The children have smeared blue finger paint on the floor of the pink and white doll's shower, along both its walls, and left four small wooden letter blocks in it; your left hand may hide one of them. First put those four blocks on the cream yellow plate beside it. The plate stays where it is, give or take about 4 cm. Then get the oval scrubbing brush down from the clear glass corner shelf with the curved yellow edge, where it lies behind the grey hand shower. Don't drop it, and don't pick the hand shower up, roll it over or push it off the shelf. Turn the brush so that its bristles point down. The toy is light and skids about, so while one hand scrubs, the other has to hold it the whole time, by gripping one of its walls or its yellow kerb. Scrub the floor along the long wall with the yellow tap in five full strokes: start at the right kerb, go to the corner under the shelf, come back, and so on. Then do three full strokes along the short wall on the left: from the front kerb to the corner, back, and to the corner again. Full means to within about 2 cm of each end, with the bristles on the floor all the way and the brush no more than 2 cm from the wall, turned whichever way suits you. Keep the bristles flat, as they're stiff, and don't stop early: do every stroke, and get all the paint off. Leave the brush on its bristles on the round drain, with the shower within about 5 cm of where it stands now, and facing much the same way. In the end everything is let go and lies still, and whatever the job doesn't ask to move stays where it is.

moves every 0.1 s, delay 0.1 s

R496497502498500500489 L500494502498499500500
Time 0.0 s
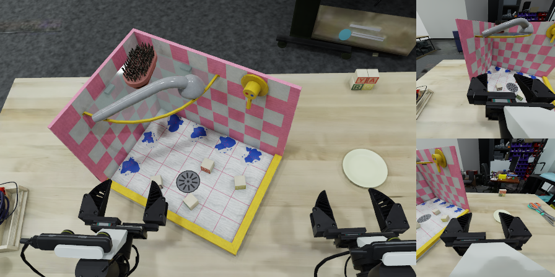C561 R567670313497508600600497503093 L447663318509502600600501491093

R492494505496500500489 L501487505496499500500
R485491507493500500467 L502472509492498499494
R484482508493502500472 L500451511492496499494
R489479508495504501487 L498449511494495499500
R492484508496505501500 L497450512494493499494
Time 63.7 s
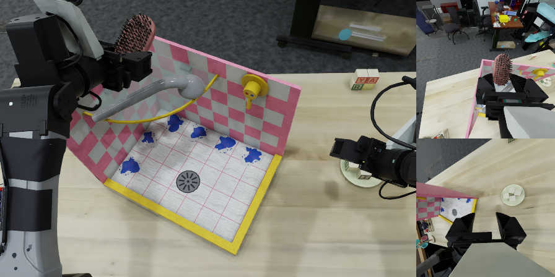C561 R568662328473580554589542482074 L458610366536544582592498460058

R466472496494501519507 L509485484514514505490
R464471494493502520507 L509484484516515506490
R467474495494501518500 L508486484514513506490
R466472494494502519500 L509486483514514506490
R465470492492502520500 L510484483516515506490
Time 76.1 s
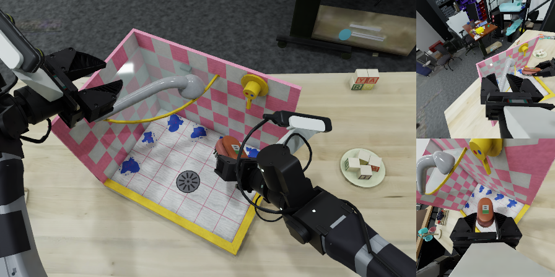C561 R505667333454553572586547520056 L450607350560538571566527430040

R522555514518510472490 L458506530484479498500
R523553513518510472490 L460509529484479497500
R528545516516512473490 L466521525485480496500
R531538519515514473490 L472531522486480494500
R531525517512513478490 L483538519487483493500
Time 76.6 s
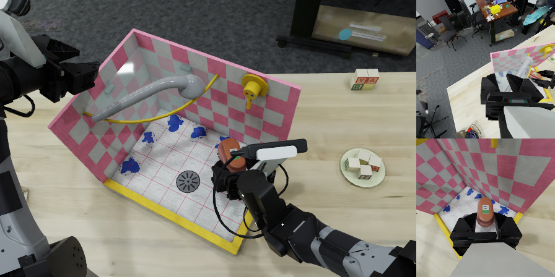C561 R506683341471542586595519523056 L437608359540552575583515446040

R530517513508512482490 L490543519488486492500
R526511506505509487490 L500544518488493492500
R521508502503508491490 L505537518490497494500
R517508499501506493490 L508531520493501495500
R516508499500506494490 L508534522492502495500
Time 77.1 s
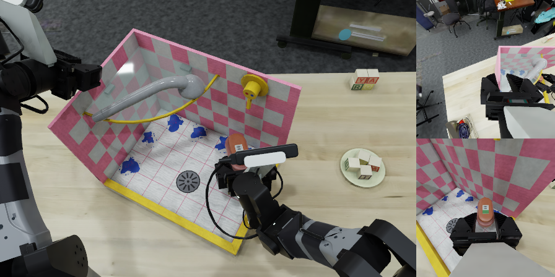C561 R509686345482537591598504518056 L434618365532559574590506457040

R516508499500506495490 L507532520493502495500
R515508499500506495490 L507527517494503496500
R513508498500504496490 L507520514496503497500
R510507498500503497490 L506517513497503497500
R505504498 L506515513497503497500
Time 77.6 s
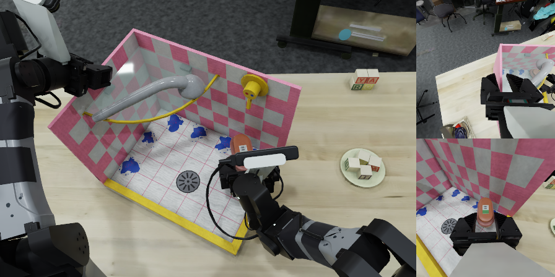C561 R513688345487538592599500514056 L436626370534563570589501455040

L506514513498503497500
L507514512498503497500
L508515512497503497500
L506514511498503497500
L505512509498502497500
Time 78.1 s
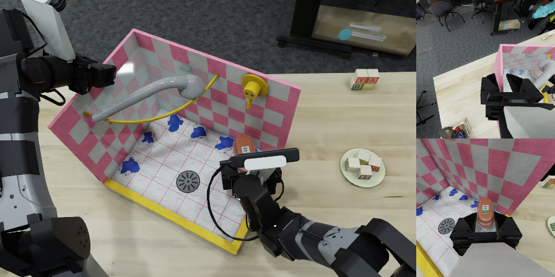C561 R514688345489538592599498512056 L437628372535564568589500454040

L504510507498502497500
L504510507498502497500
L504510507498502497500
L504510506498502497500
L505508505499502497500
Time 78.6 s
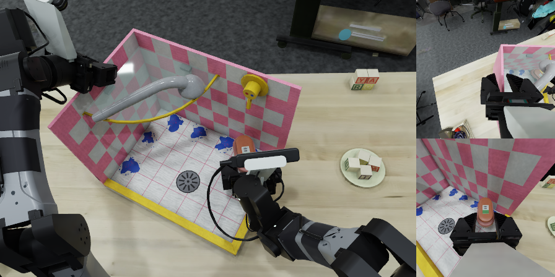C561 R514688345489538592599498512056 L437629373536564568589500454040

L505504503
L505501501
L504502499
L502503499
L501504499
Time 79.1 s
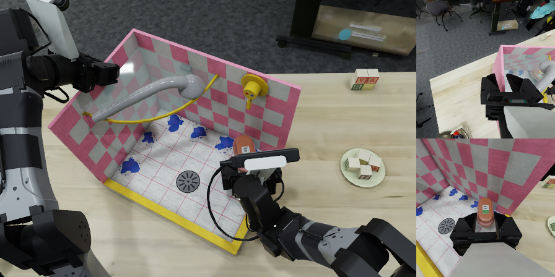C561 R514688345489538592599498512056 L438630374538564567588498452040

L500503499
hold
hold
hold
L500498499
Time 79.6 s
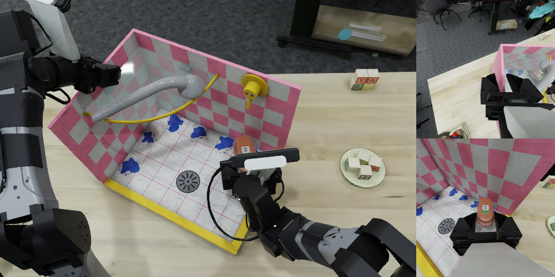C561 R514688345489538592599499512056 L438632374539564566588497452040

L499498499
L500498499
L500498499
L500498499
L500498499
L500497499
R501502500 L500497499500500501460
R502504499 L500497499500500501460
R504510498 L500497499500500501485
R506513498 L498497500500499501493
R506514498 L499497500500499500493
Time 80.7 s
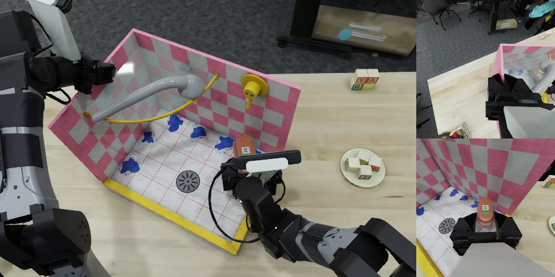C561 R514689344488537592599500513056 L439632374539564566587497451008

R506513498 L499497500500499500493
R505511499 L499497500
R505511499 L499497500
R505511499 L499497501
R506510499 L499497501
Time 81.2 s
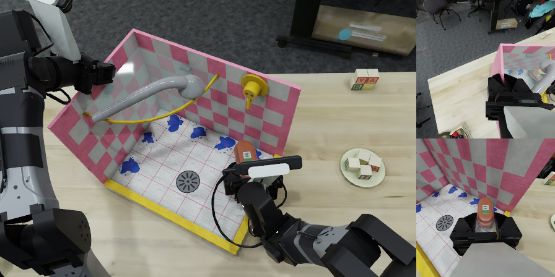C561 R515693343488537592599500513056 L439632374538565566587497452008

R506509500 L499497501
R505507501 L499497501
R505506501 L499497501
R505504502 L500497501
R505503502 L500497501
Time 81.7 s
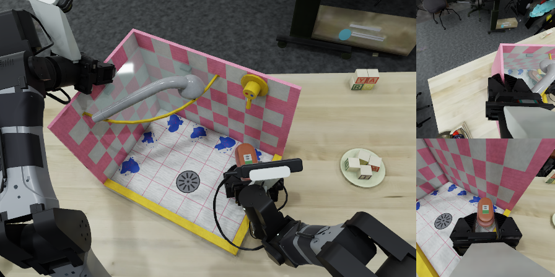C561 R515695342487537592599500514056 L439632374538565566587497452008

R505503502 L500498501
R505503502 L500498501
R504503502 L500498500
R502502501 L500498501
L500498501
L501498500
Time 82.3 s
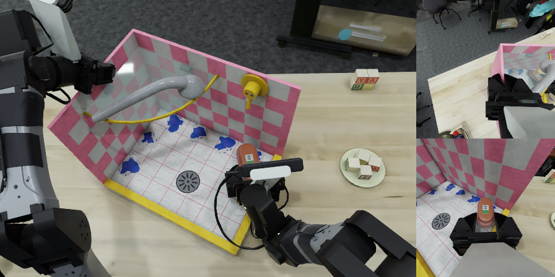C561 R516695343488538592599499513056 L439632374538565565587497452008

L500498500
hold
L500498500
R500508499 L501498500
R500516498 L501498500
R488515503499499499490
R474509509498498498490
R463506514497498498490
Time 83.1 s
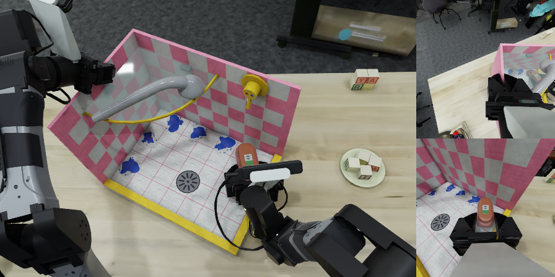C561 R515697344488536593599499513056 L439632374538565566587497452008

R466505510498497499490
R462505510498496501490
R459505512498495502490
R452504515498494502490
R460505509498494502490
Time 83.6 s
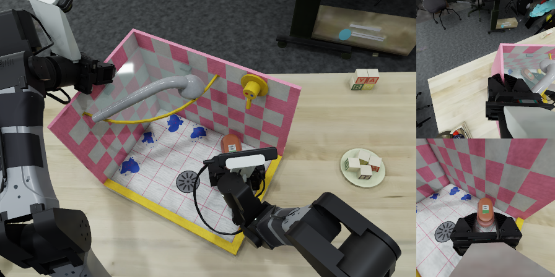C561 R504697352489536593599496513056 L439632374538565566588497452008

R459504509498494502490
R456504511498494502490
R449504513498494502490
R458504508497494502490
R458504508498494502490
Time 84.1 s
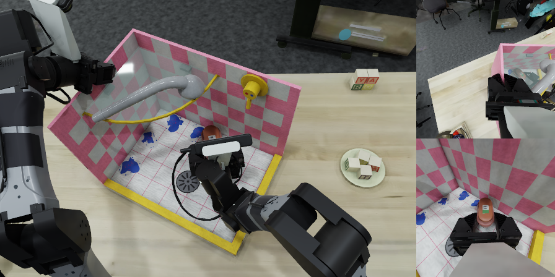C561 R491697360485536592598496517056 L439632374538565566588497452008

R456504510498494503490
R449504513498494502490
R458504508498494502490
R458504507498494502490
R456504510498494502490
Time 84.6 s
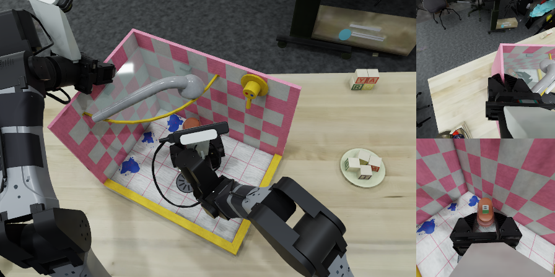C561 R478697367481536591598496521056 L439632374538565566588497452008

R450503513498494502490
R459504507498494502490
R459503507499494502490
R455503509498495502490
R449503512499495501490
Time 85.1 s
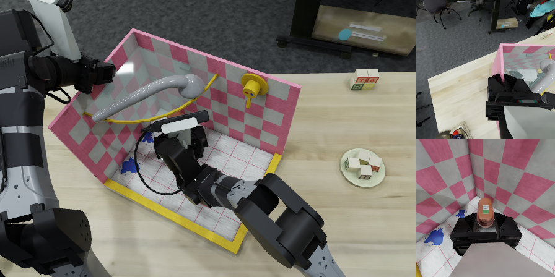C561 R465697374478537590597497525056 L439632374538565566588497452008

R458503507499495502490
R487503496499497502490
R513503487
R529504483498500500490
R526504483496500498490
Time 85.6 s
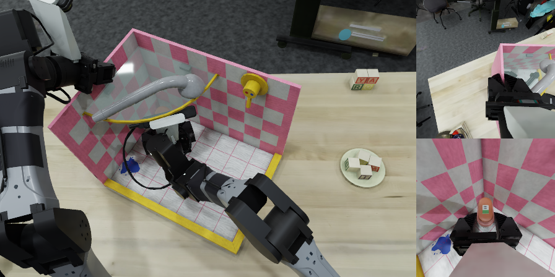C561 R458697376474535590596499528056 L439632374538565566588497452008

R530504484497501499490
R536504483497502499490
R541504481497503499490
R542504480497504499490
R543504480497505499490
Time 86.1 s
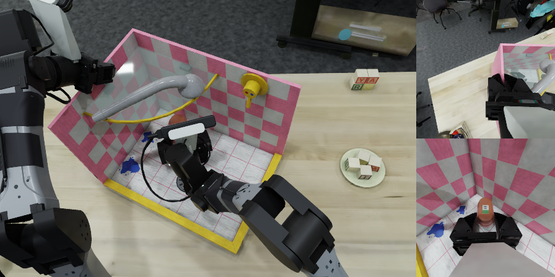C561 R470697369475536590596499527056 L439632374538565566588497452008

R542504480497505499490
R544504480498506500490
R546504480498506500490
R546504481498506500490
R547504481498507499490
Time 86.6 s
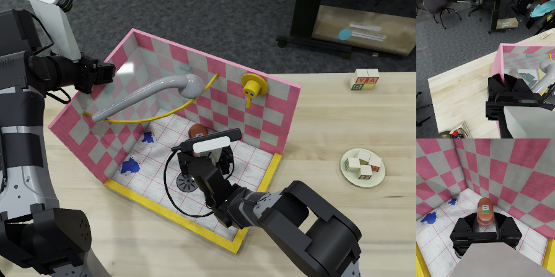C561 R485697360477536590597499525056 L439632374538565566588497452008

R547504481498507499490
R546505481498507499490
R547505481498507500490
R548505480498508499490
R547505480497507499490
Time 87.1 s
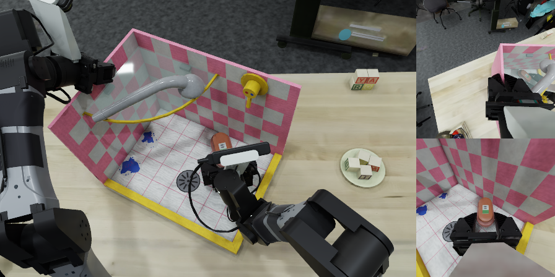C561 R501697352481536591598499520056 L439632374538565566588497452008

R546505480498507499490
R547504480498506500490
R547504479498505500490
R537505483498504500490
R505505493
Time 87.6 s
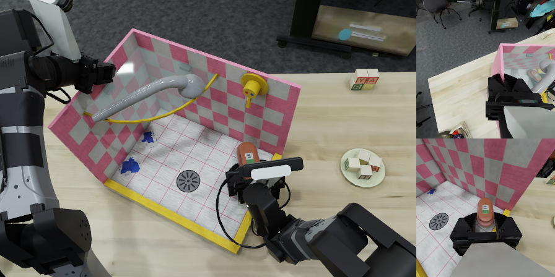C561 R518697344487536592599499514056 L439632374538565566588497452008

R478505501498499500490
R465505507
R465505507
R462505509498497502490
R460505512498497502490
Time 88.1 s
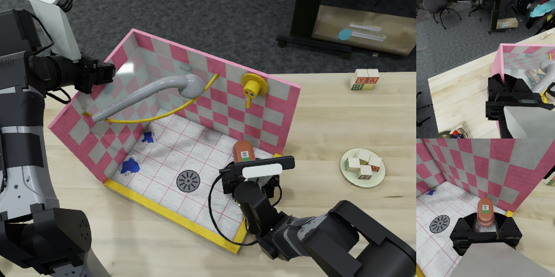C561 R513697346489536593599496513056 L439632374538565566588497452008

R456504514498496502490
R454504513498495502490
R453504514497494502490
R453504513498494502490
R451504513498494502490
